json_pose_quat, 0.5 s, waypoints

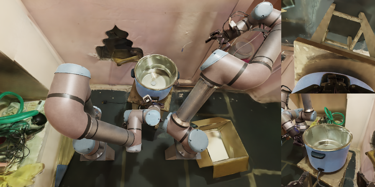R 557 -441 349, -20 78 -59, 97 25 0, 87. L 282 -105 80, 61 -15 -77, 3 98 -17, 1. Camera -141 18 1049, 46 -2 -89, -2 -100 1
{"right": {"position": [0.557, -0.441, 0.349], "rotation": [0.360, -0.546, -0.704, -0.278], "gripper": 0.087}, "left": {"position": [0.282, -0.105, 0.080], "rotation": [0.324, -0.014, 0.942, -0.087], "gripper": 0.001}}

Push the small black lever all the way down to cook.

{"right": {"gripper": 0.088}, "left": {"position": [0.282, -0.105, 0.065], "gripper": 0.000}}
